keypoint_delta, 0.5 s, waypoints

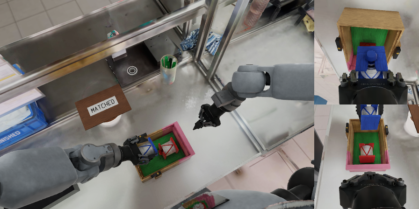R 146 837 265, -44 87 -22, -45 0 89, 0. L -20 838 193, 63 71 31, -50 6 87, 62. Camera 988, 0 91 40, 100 0 0

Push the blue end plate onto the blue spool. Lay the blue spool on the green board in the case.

R500500499500501500500501500 L505504492512495489489505514
